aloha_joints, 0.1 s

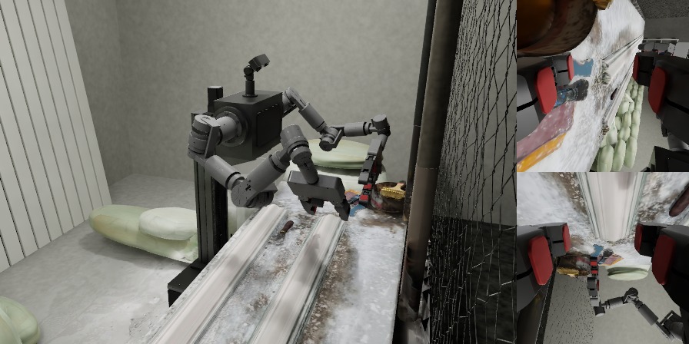R joints 163 -70 78 65 78 -119 -53, 535 -254 120, 0 71 -71, -100 0 0, 106. L joints -129 -73 107 -68 -90 86 -16, 584 105 75, 1 -93 -37, -5 -37 93, 106. Torso joints 514. Base. Head 8 52. Camera 973 -1779 853, -41 85 -34, 90 43 0
[-2.252, -1.277, 1.863, -1.193, -1.574, 1.506, -0.273, 1.00, 2.847, -1.229, 1.365, 1.140, 1.366, -2.071, -0.931, 1.00, 0.514, 0.000, 0.000, 0.000, 0.138, 0.906]

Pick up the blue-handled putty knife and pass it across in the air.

[-2.251, -1.277, 1.863, -1.201, -1.572, 1.505, -0.286, 1.00, 2.847, -1.229, 1.365, 1.140, 1.366, -2.071, -0.931, 1.00, 0.514, 0.000, 0.000, 0.000, 0.138, 0.905]
